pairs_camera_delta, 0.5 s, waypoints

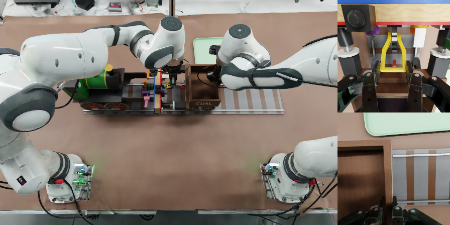R 239 -142 973, 2 35 94, 100 -1 -2, 12. L 25 -152 952, 4 37 93, 0 -93 37, 42. Camera 1039, -1 -35 -94

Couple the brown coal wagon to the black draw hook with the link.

R: position x=+0 y=+0 z=+0 rotation rx=+0.1 ry=-0.1 rz=+0.0 grip=-1 | L: position x=+10 y=+5 z=+8 rotation rx=-0.2 ry=-7.4 rz=+2.8 grip=-40
